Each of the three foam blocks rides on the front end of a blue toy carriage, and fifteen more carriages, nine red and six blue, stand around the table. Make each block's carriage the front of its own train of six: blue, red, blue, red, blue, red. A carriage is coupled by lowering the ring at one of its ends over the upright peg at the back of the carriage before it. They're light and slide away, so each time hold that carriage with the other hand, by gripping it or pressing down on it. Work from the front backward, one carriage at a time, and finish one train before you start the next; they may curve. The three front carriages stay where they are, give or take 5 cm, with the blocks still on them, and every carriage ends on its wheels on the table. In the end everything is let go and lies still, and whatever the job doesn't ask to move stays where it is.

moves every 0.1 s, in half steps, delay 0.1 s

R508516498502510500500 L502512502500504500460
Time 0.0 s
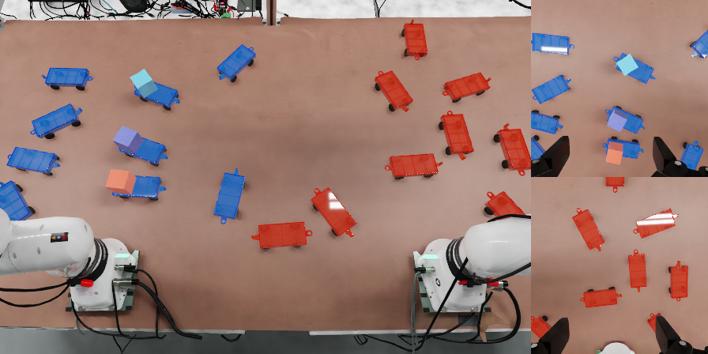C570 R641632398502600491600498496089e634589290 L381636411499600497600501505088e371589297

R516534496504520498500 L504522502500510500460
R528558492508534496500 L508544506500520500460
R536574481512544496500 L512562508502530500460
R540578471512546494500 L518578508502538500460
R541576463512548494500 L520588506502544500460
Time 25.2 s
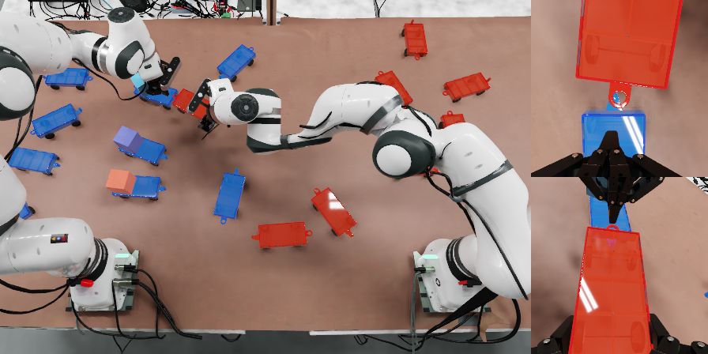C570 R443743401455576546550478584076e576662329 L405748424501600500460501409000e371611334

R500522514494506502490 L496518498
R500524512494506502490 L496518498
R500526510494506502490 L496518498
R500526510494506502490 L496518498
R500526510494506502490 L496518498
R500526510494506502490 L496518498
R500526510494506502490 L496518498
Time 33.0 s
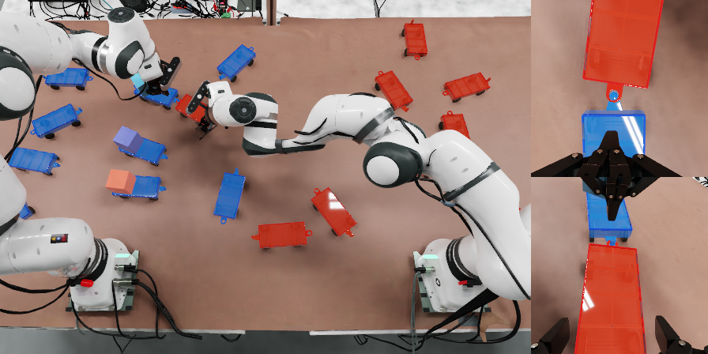C570 R440746403454575547552480583088e573669326 L404748424501600500460501409000e371611334

R525432448490474490500 L496518498
R531450449488474490500 L496518498
R541462441488466488500 L496506498
R547474429488458486500 L496492498
R547486415488450484500 L502466494498494500500
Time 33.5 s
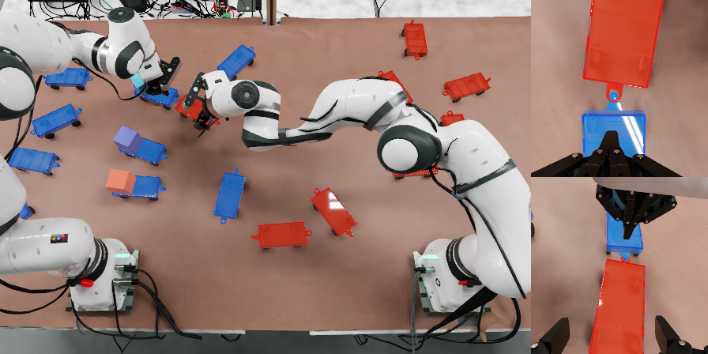C570 R441735397449578536536482591088e578659331 L404748424501600500460501409000e371610334

R546488407488446482500 L508442492498492500500
R546490409490448482500 L532428477494482492500
R542488411492450484500 L555418459490474486500
R537488425494460486500 L557426451490474484500
R537488425494460486500 L565436441488472482500
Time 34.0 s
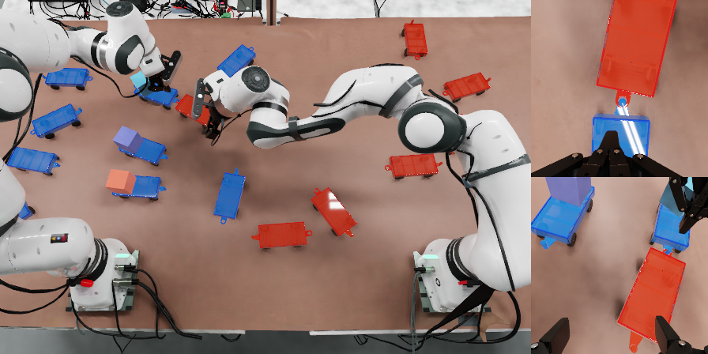C570 R445735386448583517508485599088e586654336 L409743425505600500466502406000e372609332

R539488423496456486500 L571448433488468478500
R533486435496464488500 L555460437488472482500
R535486433496462488500 L559464435490470480500
R537486429496458488500 L567464435492466476500
R531486439496466490500 L553466443494472480500
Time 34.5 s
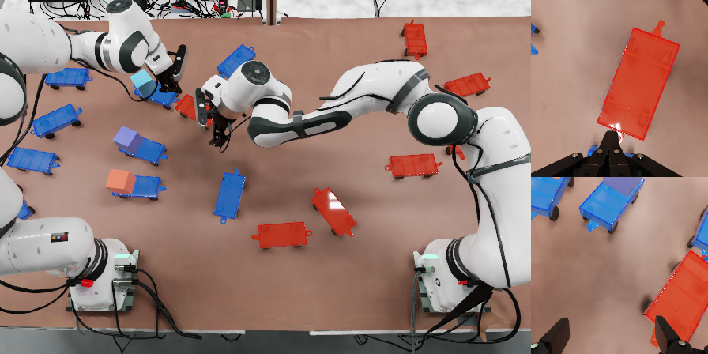C570 R449735377452587504483486598088e589653338 L421738418517599497482500402000e372606329

R531486435496462490500 L557464441496472480500
R533488431496458488500 L565462439496468478500
R529488441496464490500 L553464447498472482500
R529488437496462490500 L557464441498470482500
R531488433498458490500 L561464439498466480500
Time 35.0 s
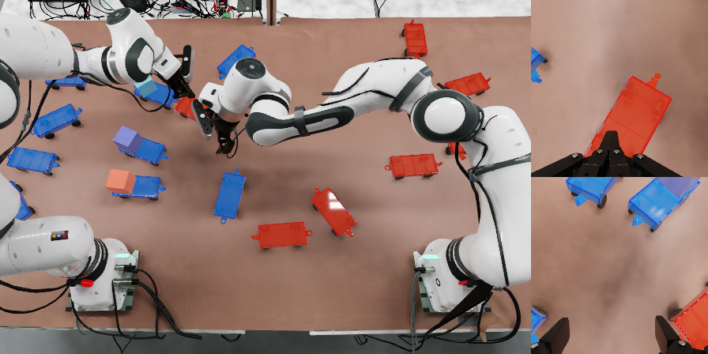C570 R453735366460591492458489590088e591651339 L435736411531595499500499400000e373603326

R529488443498466492500e514482504 L547466445498472482500
R529488439498462492500e512482502 L529488451500478488500
R535488435500458490500 L515506462500484492500
R539486427502450486500 L505518470498488496500
R539482421504448484500 L502526476498490496500
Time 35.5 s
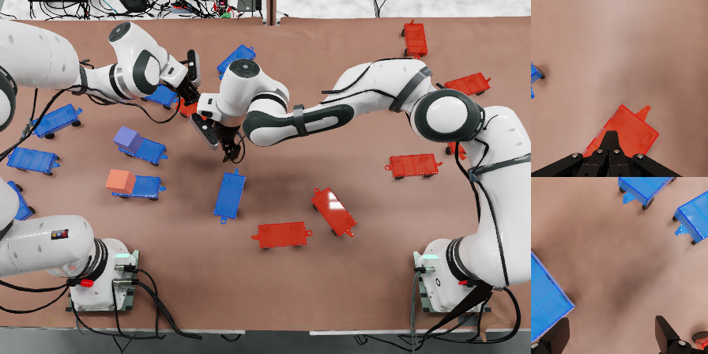C570 R456736358467593483438492578088e590651338 L442736406538592503511499401000e373602324

R537482419506446486500 L504516484498492496500
R537482421508446486500 L506508488498494496500
R539484425510446486500 L508498488498494496500
R541484429512446486500 L506492490498496496500
R543488433514446486500 L506488490
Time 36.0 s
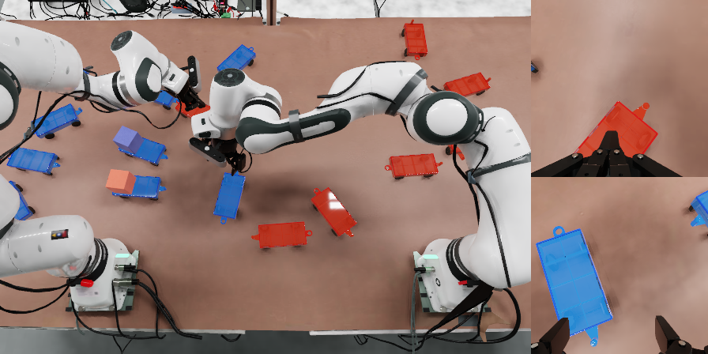C570 R461736342483595475413497549088e587650336 L441740405538592504512499401000e373603326

R543492437516448488500 L506488490
R537492459516462490500 L506488490
R534504477516474492500 L506488490
R530514495514482494500 L506488490
R528520504514488496500 L504488490
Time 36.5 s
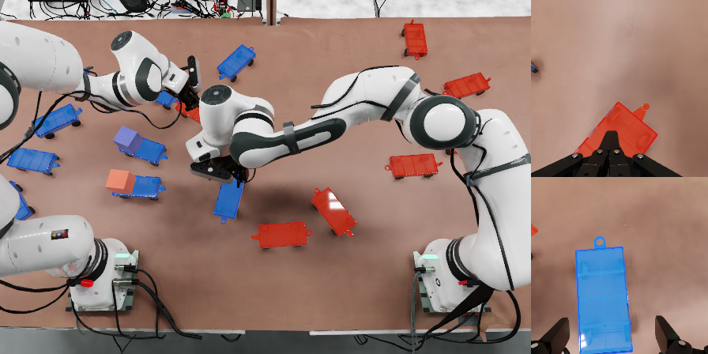C570 R463738332493596474404500527088e584649334 L442740405539592504514498401000e373603326

R524522506514490496500 L502490492
R520516506512492496500 L496492492
R514512506512494498500 L494492492
R510512506510496500500 L494492494
R508514506510496500500 L494494492
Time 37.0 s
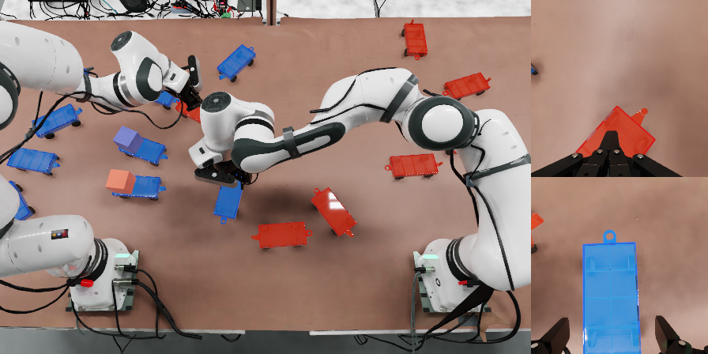C570 R466742332495597476403501524088e584650334 L443740405540592504515497401000e373603326

R506516506508498500500 L494494492
R504518506508498502500 L494494492
R502512506508498502500 L494494492
R502506508510498502500 L494494492
R504500508510498502500 L494494492
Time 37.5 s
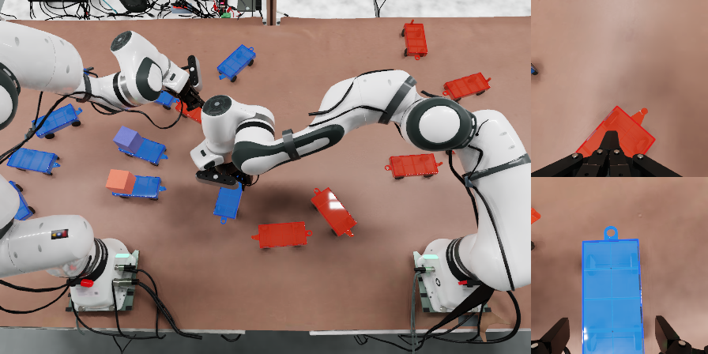C570 R466745332496597476403502524088e584651334 L443740405540591504515497401000e373603325

R502496508510498502500 L496492494
R504496506508498502500 L496492496
R504496506508498502500 L498494498
R504496506508498502500e506486500
R504496506508498502500e506486500
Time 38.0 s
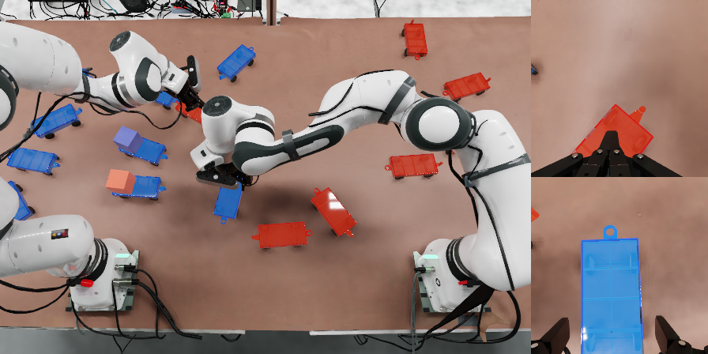C570 R466746332496597476403501524088e584651334 L442739404540592504514498401000e373602325

R506496506508498500500
R508492504508498500500
R508490504508498500500
R508488504508498500500
R508488504508498500500
R508488504508498500500
R508492502508498500500 L500510498
R510496500508496500500 L500518498
R510502500508496500500 L500528500
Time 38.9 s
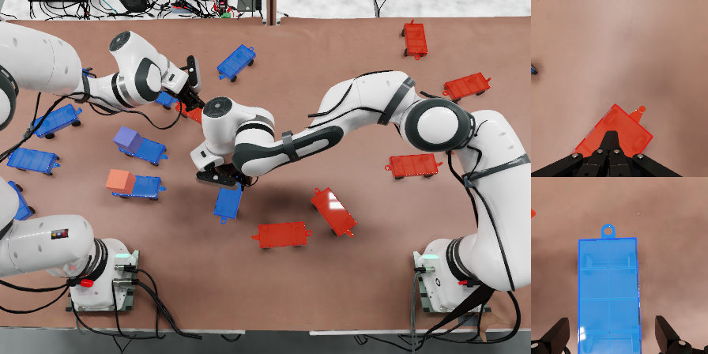C570 R465746332495597476403501523088e584651334 L442739404540592504514498401000e373602325

R510508502508498500500 L500534502
R510514506508498500500 L502538506
R510516506508498500500 L502544510
R508522506508498500500 L504546512
R506526506508498500500 L504546514
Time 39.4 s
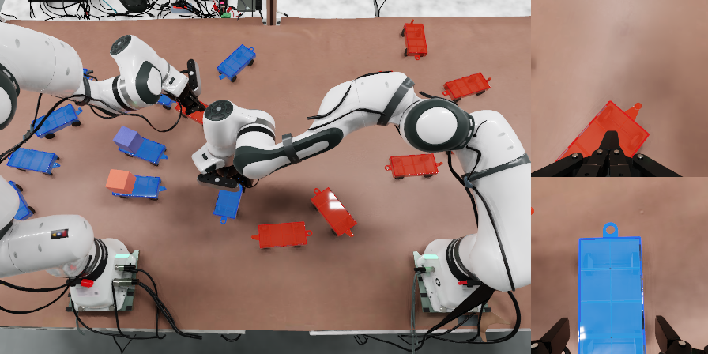C570 R466749331495597477403501523088e583652334 L442742402540592503514497401000e373603325

R504532504506498500500 L504544514
R502536504506498500500 L506542514
R500530502 L506538514
R498524504 L508536516
R496514504 L508534516
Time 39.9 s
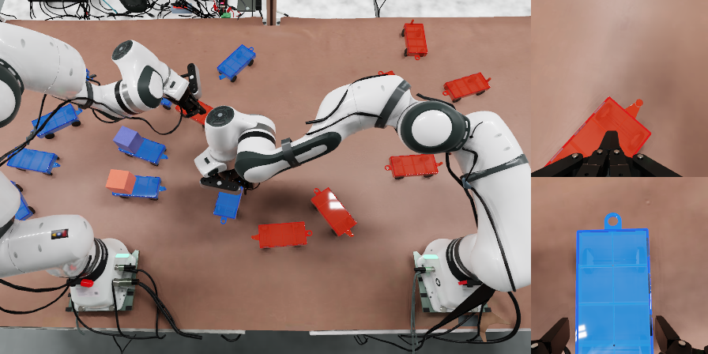C570 R467755331496597478403502522088e583653334 L441746402540592503514497401000e372605328

R496506506 L508532516
R496500508 L508528516
R496500508 L508526518
R496500508506498502460 L508524518
R496500508506498502460 L508522518
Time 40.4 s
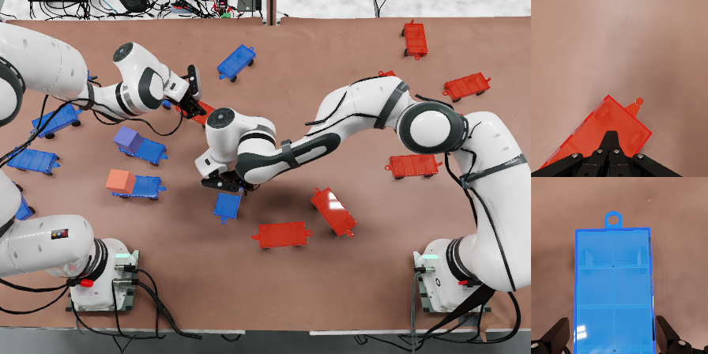C570 R467756331496597478403501522088e583654334 L441747402540592503515497401000e372606329

R496498504504500502460 L508522518
R498500502502500502460 L510522518
R498500502502500502460 L510522518
R498500502502500500460 L510522518
L508522518
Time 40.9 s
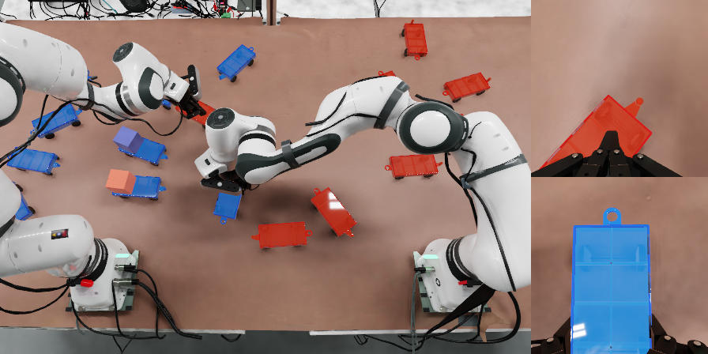C570 R467756332496598479402501522072e583654334 L441747402540592503515497401000e372606329

L508522518
L508520516
L508518514
R498482502 L506518512
R500466500 L504518510
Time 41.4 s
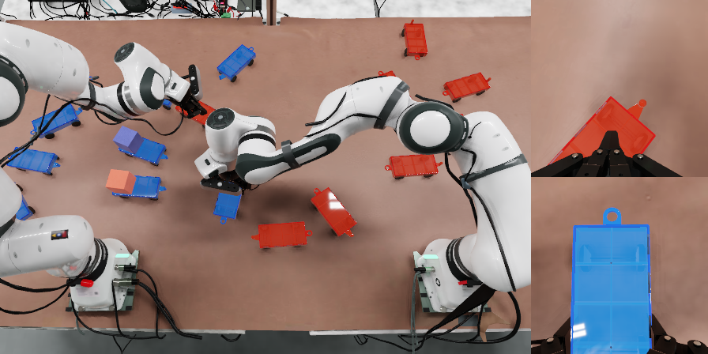C570 R467756332496598479402500521072e583654334 L442748403540592504515497401000e373607330

R502438500 L502518508
R506414504500504498490 L502518506
R514398522502512498490 L502518506
R521392538502520498490 L502518506
R529396544500526496490 L502518504
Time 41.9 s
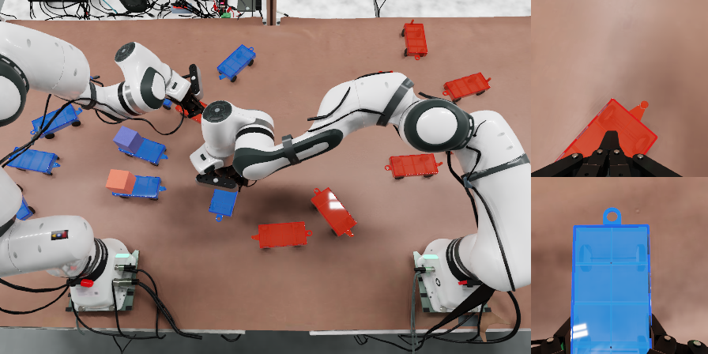C570 R464744334493598480403498524072e584650334 L442748403540592504514498401000e373607330

R535414553498534494490 L502518504
R539430561496542494490 L500518504
R535452547496536496490 L500518504
R535466553494540496490e530460505 L500518504
R535474559494544496490e528464504 L500518504
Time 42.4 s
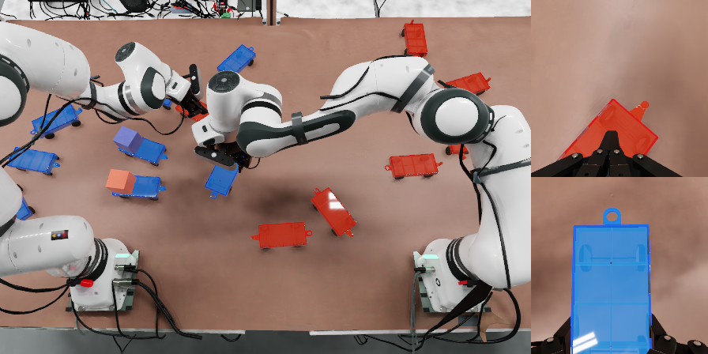C570 R467733346490598483409498541072e589644335 L442748403540592504514498401000e373607330

R527480546496536496490 L500518504
R527480558498540498490 L500518502
R525482564498546498490 L500518502
R521484548498538498490 L500518502
R523484558496540498490 L500518502
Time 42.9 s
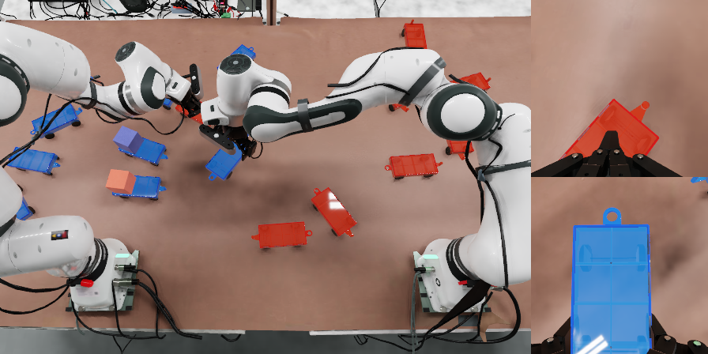C570 R471732357487598485420499560072e592642337 L442748404540592504514498401000e373607330

R523484566496544500490 L500518502
R519484552496536500490 L500518502
R521484560498540500490 L500518502
R523484568498546500490 L500518502
R517482550498538500490 L500518500
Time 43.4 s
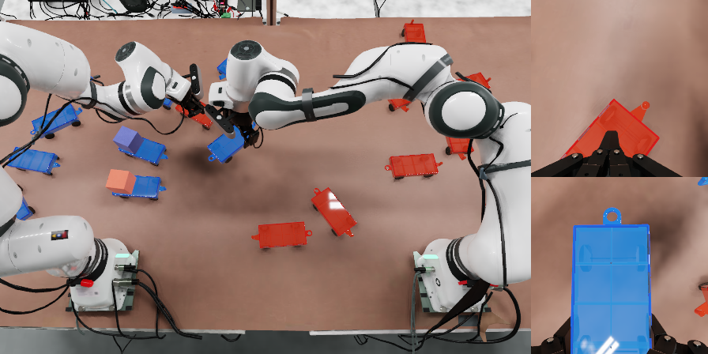C570 R474732369484598488435499576072e594643338 L442748404540592504514498401000e373607330

R521482560496540500490 L500518500
R521484568496546500490 L500518500
R517484552496538500490 L500518500
R519488560496540500490 L500518500
R519492566496544500490 L500518500
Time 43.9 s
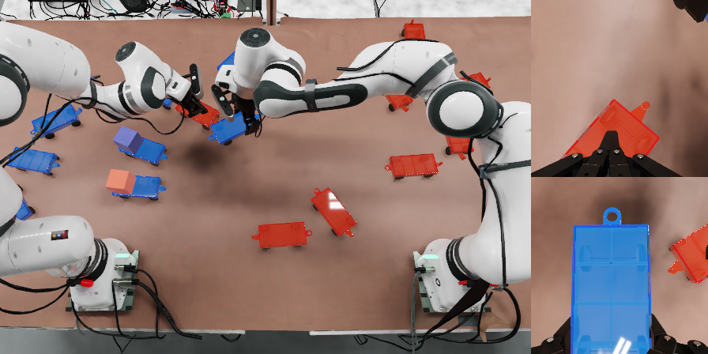C570 R477732382482598492454499589072e595643339 L442748404540592504514498401000e373607330

R515492552496536502490 L500518500
R513504558496540502490 L500518500
R511514556496540502490 L500518500
R507516552494538502490 L500518500
R501528536494528504490 L500518500
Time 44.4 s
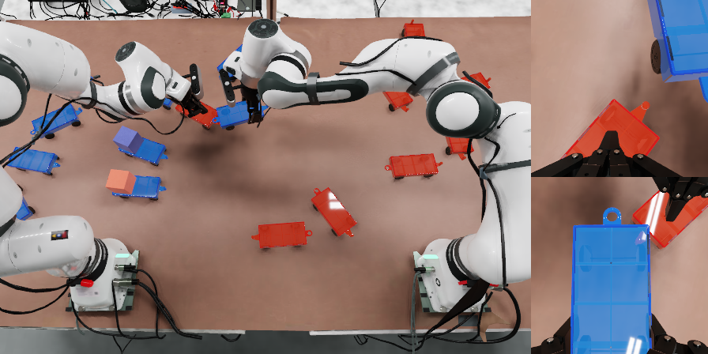C570 R481734394482598497474498597072e596645340 L442748404540592504514498401000e373607330

R492534520494520504490 L500518500
R488536510494516504490 L500518500
R488532506496514504490 L500518500
R488524506496512504490 L500518500
R490510504496510504490 L500518500
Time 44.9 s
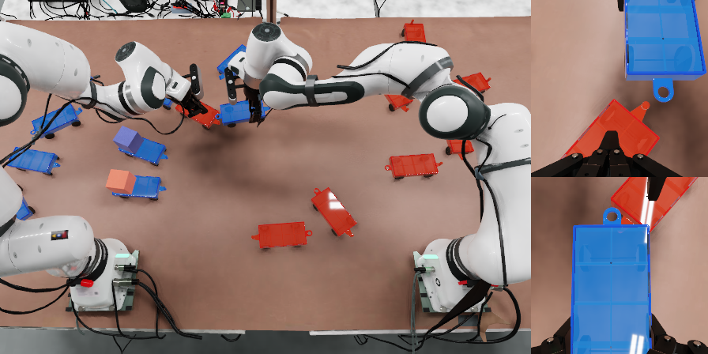C570 R482741398481598497483499598072e595649341 L442748404540592504514498401000e373607330

R492506504498510502490 L500518500
R492506504498508502490e488500494 L500518500
R492508504498508502490 L500518500
R492512502498508502490 L500518500
R492508502496506502490 L500518500
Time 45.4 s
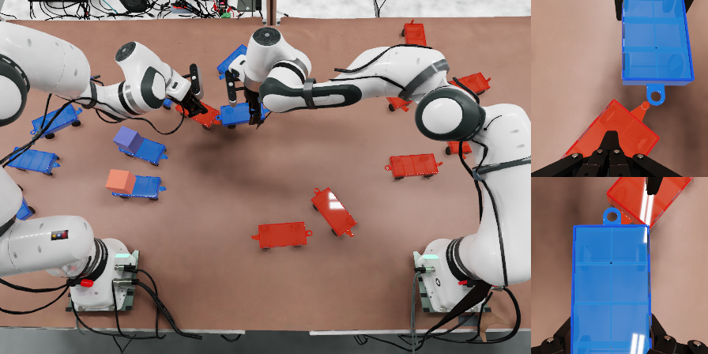C570 R482745398481598498484499599072e594650340 L442748404540592504514498401000e373607330

R492502500496506504490 L500518500
R492496502496508504490 L500518500
R492494502496506504490 L500518500
R494494500496506504490 L500518500
R494494500496506504490 L500518500
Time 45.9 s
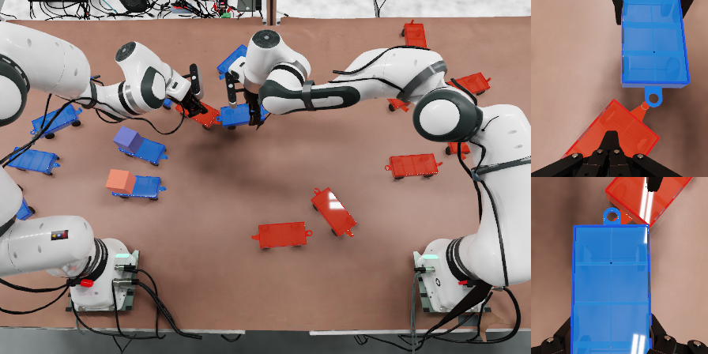C570 R482746398481598498484499599072e594651340 L442748404540592504514498401000e373607330

R494494500496506504490 L500518500
R494494500496506502490 L500518500
R494494500496506502490 L500518500
R496494500496506502490 L500518500
R496494500498506502490 L500518500
R496494500 L500518500
R496494500 L500518500
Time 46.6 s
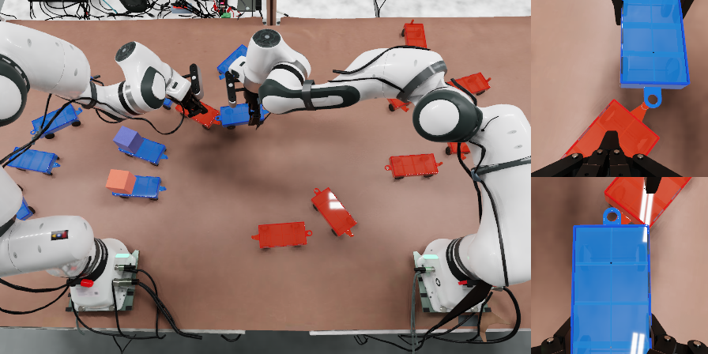C570 R481746398480598498485499599072e593651340 L442748404540592504514498401000e373607330

R498494500 L500518500
R498494498 L500518500
R498494500 L500518500
R498494500 L500518500
R500494500 L500518500
R500494500 L500518500
R500494500 L500518500
R500494500 L500518500
R500504500 L500518500
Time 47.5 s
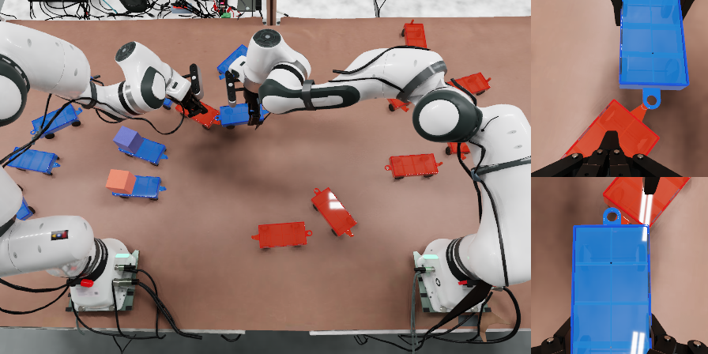C570 R481746398479598497486500599072e593651340 L442748404540592504514498401000e373607330

R502516500 L500518500
R502520500 L500518500
R500522500 L500518500
R498520498 L500518500
R498518498 L500518500
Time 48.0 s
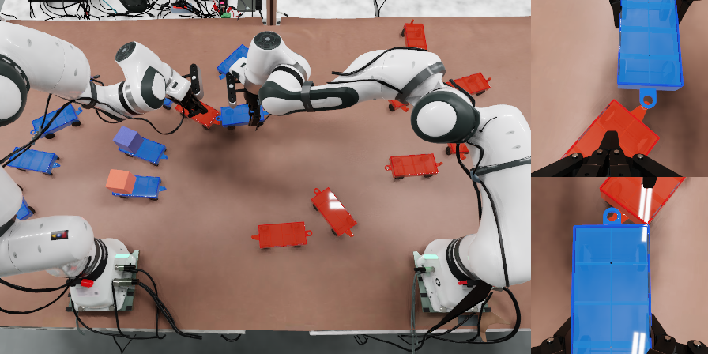C570 R482748399480598498487499599072e593652340 L442748404540592504514498401000e373607330

R496514498 L500518500
R496512498 L500518500
R496512500 L500518500
R496510500 L500518500
R496510500 L500518500
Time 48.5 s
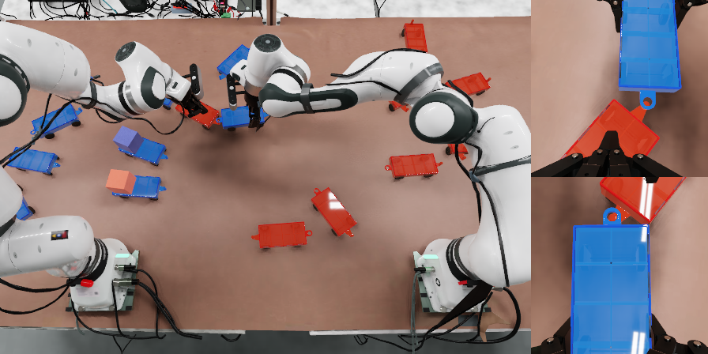C570 R482751398480598498487500599072e593653340 L442748404540592504514498401000e373607330

R496510500 L500518500
R496510500 L500518500
R496510502 L500518500
R496508502 L500518500
R496508502 L500518500
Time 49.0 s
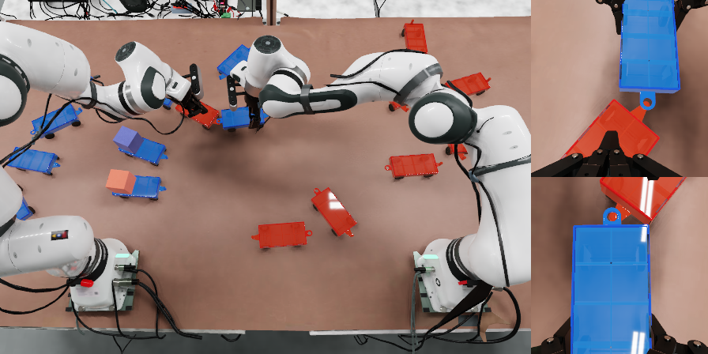C570 R482751398480598498487500599072e593653340 L442748404540592504514498401000e373607330

R496508502 L500518500
R496508502 L500518500
R496508502 L500518500
R496508502 L500518500
R496510502 L500518500
R496510502 L500518500
R498510502 L500518500
R500510502 L500518500
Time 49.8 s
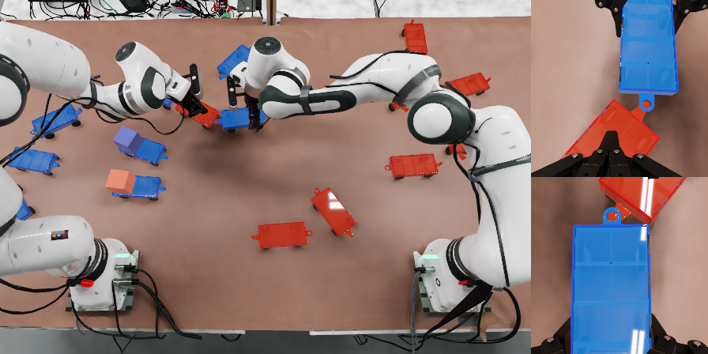C570 R481753398480598497487500599072e592654340 L442748404540592504514498401000e373607330

R500508502 L500518500
R500506502 L500518500
R500506502 L500518500
R500508502 L500518500
R500506504 L500518500
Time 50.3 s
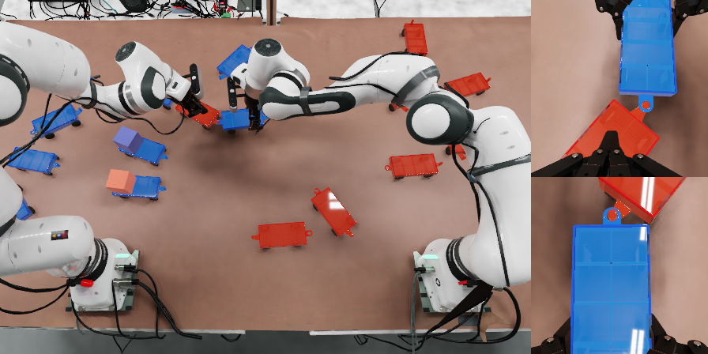C570 R481754398479598497487500599072e592655340 L442748404540592504514498401000e373607330

R500504504 L500518500
R500502504 L500518500
L500518500
L500518500
L500518500
L500518500
L500518500
L500518500
L500518500
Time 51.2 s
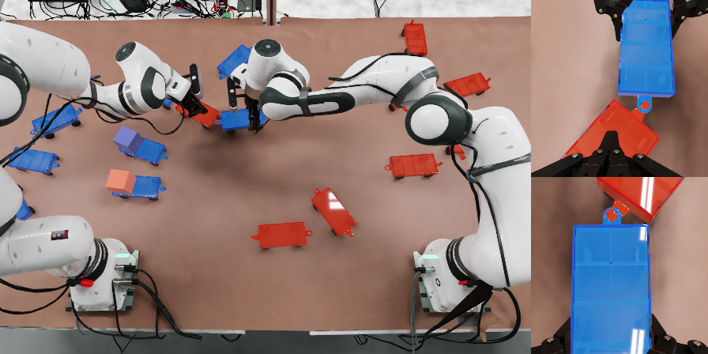C570 R481755398479598497488500599072e592655340 L442748404540592504514498401000e373607330

L500518500
L500518500
L500518500
L500518500
R500500500500498500517 L500518500
R500500500498498500517 L500518500
R500500500498498500517 L500518500
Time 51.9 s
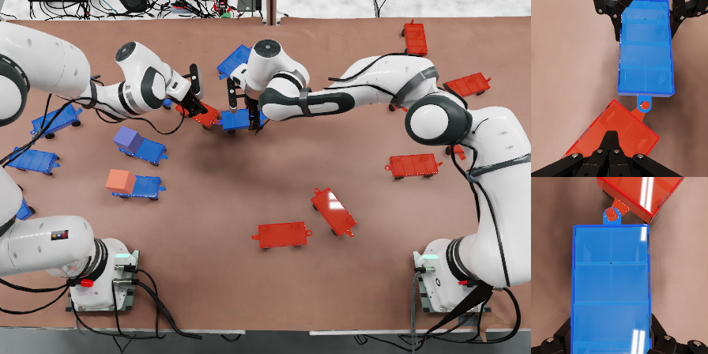C570 R481755398479598498487500599075e592656340 L442748404540592504514498401000e373607330

R500500498498498500514 L500518500
L500518500
R502500494 L500518500
R502500494 L500518500
R502500496 L500518500
R502500496 L500518500
R502500496 L500518500
R502500494 L500518500
R502486494 L500518500
R500472494 L500518500
R500442496 L500518500
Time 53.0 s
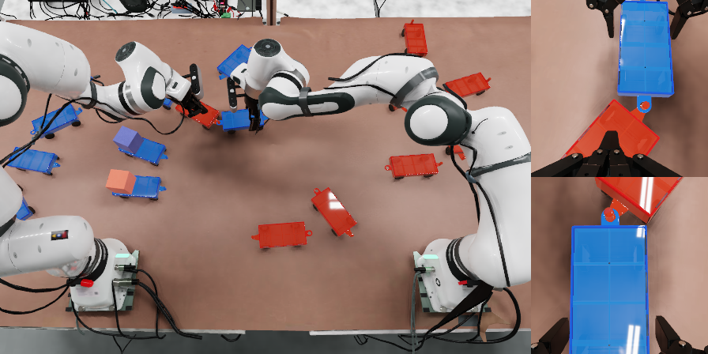C570 R481754399479598498487500599089e592655340 L442748404540592504514498401000e373607330

R504418496 L500518500
R530408499498504498500 L500508500
R556408501498512498500 L500498500
R578418499498516498500 L500488500
R600440492496522498500 L506470500
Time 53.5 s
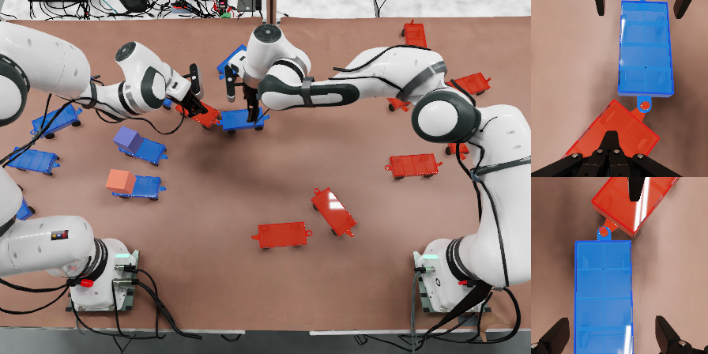C570 R481742402478598500489498599089e594650340 L442748404540592504514499401000e373607330

R614460486494526498500 L514452498
R618472482494530498500 L522436496
R594484474494522498500 L520440490
R592488472494524500500 L540438481496498504500
R592490472494526500500 L560442477496498506500
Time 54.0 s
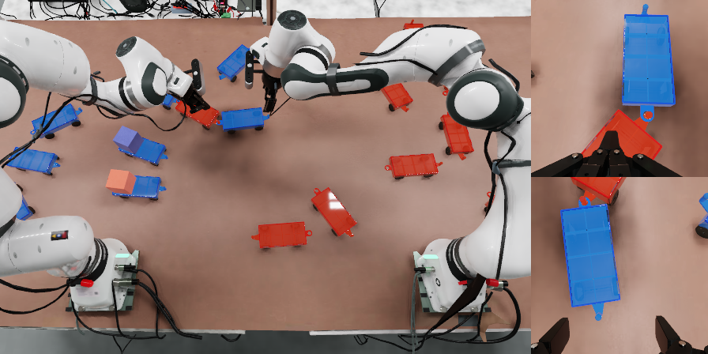C570 R498735406479598503503497600089e608637342 L446743406541591505513500401000e375606329

R600490478494528500500 L580444473496500508500
R590490478494524500500 L566452477496500506500
R594490480494526500500e556426473 L564460479496500508500
R598490480494528500500e553426469 L562466483496498508500
R606492482496530500500 L570468483498498508500
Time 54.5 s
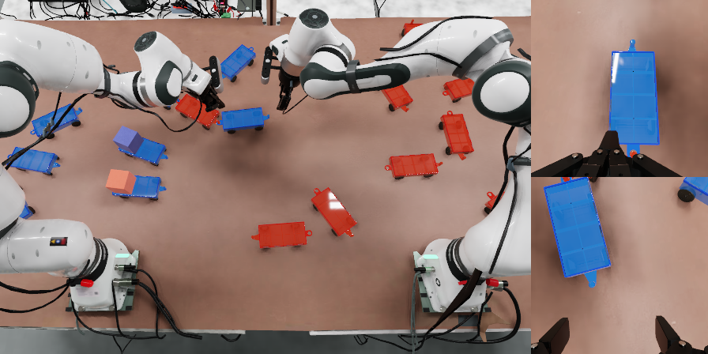C570 R511735408479598504515499599089e617630341 L461737402539592504512500401000e381605326

R596494484498526498500 L560470485498498506500
R600496484498528498500 L566472485496498506500
R604496484496530498500 L568476487496498508500
R610496486496532498500 L578476489496498508500
R598496486496528498500 L568480491496498506500
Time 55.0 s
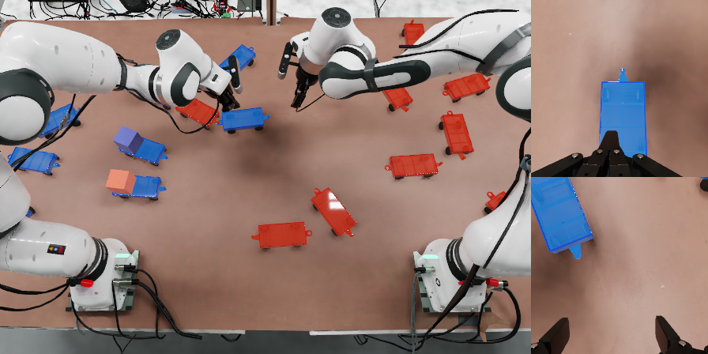C570 R524734409480598507527499596089e624624339 L474734400537593505511501401000e387605325

R602496488498530498500 L554496493
R606496488498532500500 L536510497496498504500
R614496488498534500500 L528520502496496504500
R596496484498528500500 L518516504496496504500
R600496484498528498500 L512516504
